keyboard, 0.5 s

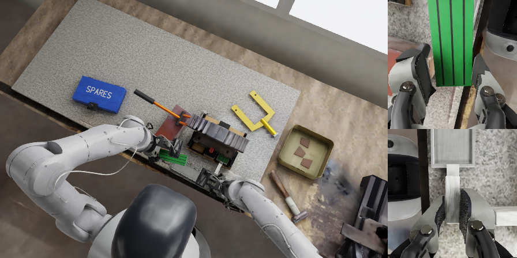R 59 1235 153, -54 78 30, 47 -1 88, 15. L -120 1160 252, 38 92 -9, -28 2 -96, 42. Camera 1262, 0 96 29, 100 0 0

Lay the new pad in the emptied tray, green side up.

R> x15 L> d42 f60 s21 e10 x42
